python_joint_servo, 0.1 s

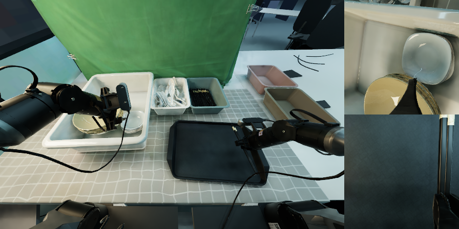R joints 4 75 -30 2 32 -1, 236 -276 62, 26 3 -97, 7 -100 -1, 10. L joints -10 67 -54 0 45 68, 310 241 217, 58 -10 -81, -81 -23 -55, 59. Camera 2 37 545, 66 1 -75, -1 -100 -2
right.servo_j([0.066, 1.317, -0.531, 0.034, 0.558, -0.013])
right.gripper.move(0.010)
left.servo_j([-0.172, 1.175, -0.945, 0.002, 0.780, 1.181])
left.gripper.move(0.059)

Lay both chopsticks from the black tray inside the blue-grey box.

right.servo_j([0.067, 1.310, -0.530, 0.022, 0.554, 0.000])
right.gripper.move(0.000)
left.gripper.move(0.060)
